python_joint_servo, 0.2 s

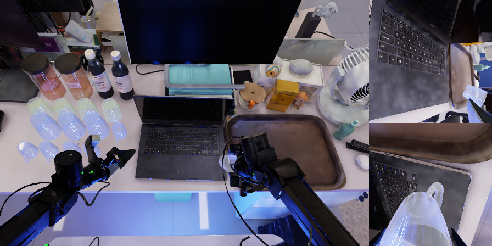R joints 19 68 51 -42 -4 108, 276 -194 126, 44 22 -87, -90 1 -45, 53. L joints -16 64 25 12 28 -54, 295 131 132, 61 -67 -42, 0 -53 85, 87. Camera -4 -29 847, 51 -3 -86, -1 -100 2
right.servo_j([0.325, 1.181, 0.890, -0.740, -0.070, 1.877])
right.gripper.move(0.053)
left.servo_j([-0.276, 1.119, 0.441, 0.218, 0.483, -0.935])
left.gripper.move(0.087)

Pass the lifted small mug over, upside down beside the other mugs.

right.servo_j([0.405, 1.100, 0.793, -0.530, -0.074, 1.858])
right.gripper.move(0.012)
left.servo_j([-0.276, 1.153, 0.435, 0.324, 0.613, -1.026])
